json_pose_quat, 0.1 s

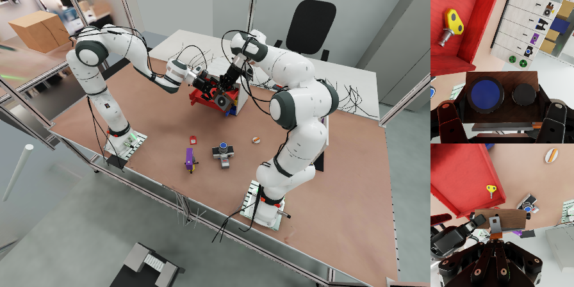R 328 -65 387, -41 38 -83, -49 -86 -15, 0. L 368 -41 330, 6 -92 -39, 39 -34 85, 73. Camera -466 -403 1069, 53 25 -81, 43 -90 0
{"right": {"position": [0.328, -0.065, 0.387], "rotation": [0.141, -0.931, 0.222, 0.253], "gripper": 0.000}, "left": {"position": [0.368, -0.041, 0.330], "rotation": [0.544, 0.814, 0.185, -0.085], "gripper": 0.073}}

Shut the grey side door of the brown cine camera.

{"right": {"position": [0.341, -0.069, 0.384], "rotation": [0.131, -0.935, 0.219, 0.247]}, "left": {"position": [0.368, -0.040, 0.331], "rotation": [0.544, 0.814, 0.185, -0.086], "gripper": 0.033}}
